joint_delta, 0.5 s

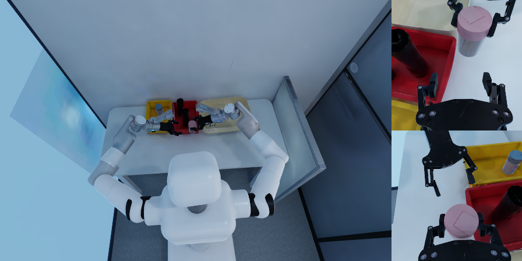R joints 65 33 -63 -74 38 24 57, 506 16 191, 6 84 -54, 100 -7 0, 49. L joints -57 47 58 -85 -40 26 -53, 502 109 165, 23 -79 -57, -96 -29 1, 69. Camera -145 1 1220, 51 0 -86, -2 -100 -2

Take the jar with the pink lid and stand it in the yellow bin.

R512478487521492480531489 L488492513504512476461501
